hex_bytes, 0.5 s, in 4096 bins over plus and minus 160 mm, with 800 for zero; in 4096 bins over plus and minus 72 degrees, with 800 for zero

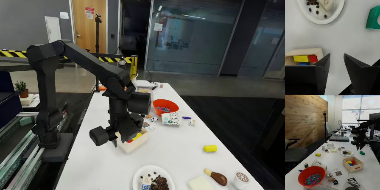R -46 377 393, 5 100 2, -75 5 -66, 28. Camera 499, 5 41 91, 99 -11 0

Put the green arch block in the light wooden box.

BB8C9983D7C57DF856A4B
